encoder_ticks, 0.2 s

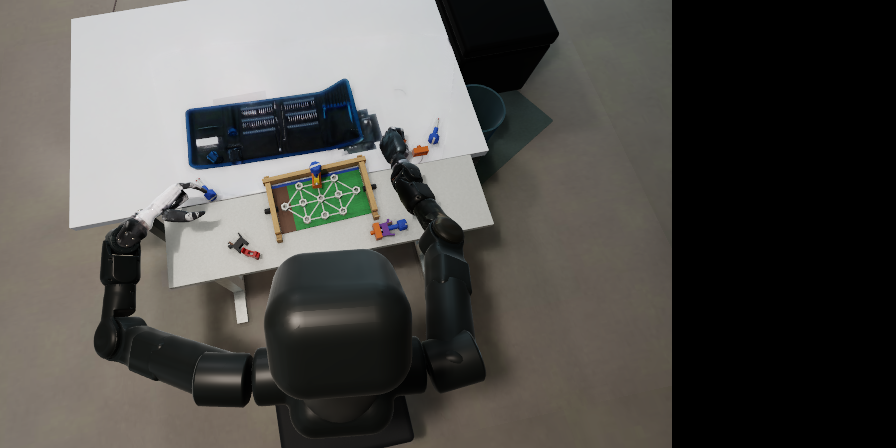R joints -55 -18 55 63 -86 9 0, 663 -247 12, 50 -41 -76, 69 72 7, 45, tips -34 81 169, -36 146 180, -33 94 115, -52 95 113, -70 99 108. L joints -23 59 -11 15 -18 -7 -39, 441 331 152, -1 -87 -50, 99 -7 10, 51, tips 3 83 165, 5 153 179, 14 99 112, 32 102 111, 50 107 111. Camera 25 -5 1151, 31 -2 -95, -8 -100 -1
1423,1838,2674,2760,1068,2156,2043,45,-34,81,169,-36,146,180,-33,94,115,-52,95,113,-70,99,108,1789,2722,1919,2218,1844,1966,1606,51,3,83,165,5,153,179,14,99,112,32,102,111,50,107,111

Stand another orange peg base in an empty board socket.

1419,1845,2671,2773,1071,2155,2035,0,-34,81,169,-36,146,180,-33,94,115,-52,95,113,-70,99,108,1789,2722,1919,2218,1844,1966,1606,57,3,84,165,5,153,179,14,99,112,32,102,111,50,107,111
